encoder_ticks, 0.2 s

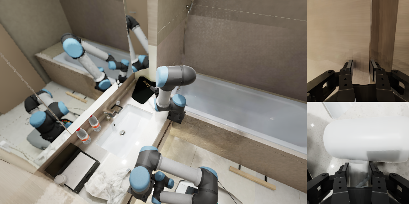R joints -239 -108 152 -114 -87 -115, 207 -385 677, -13 34 -93, 80 -52 -30, 33. L joints -349 14 127 -171 -80 96, 75 165 238, 86 -1 -51, 51 -1 86, 29. Camera -164 482 1742, 29 -59 -75, -89 -45 0
-674,822,3781,756,1063,740,33,-1925,2202,3488,100,1135,3138,29

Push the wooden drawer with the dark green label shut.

-674,822,3781,756,1063,740,0,-1923,2208,3490,96,1137,3140,29
